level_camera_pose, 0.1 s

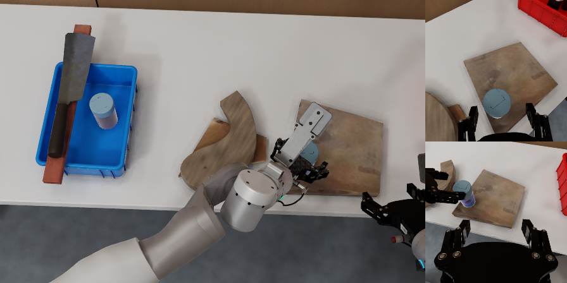R 298 927 334, -15 64 75, 98 1 19, 72. L 172 989 434, 46 67 58, 79 -2 -61, 71. Camera 1123, 0 91 42, 100 0 0
R575732333485564575598501519072 L543747358546567558579498439071

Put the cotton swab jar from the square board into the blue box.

R575732333485565575598501519072 L542747359545567559580500439072
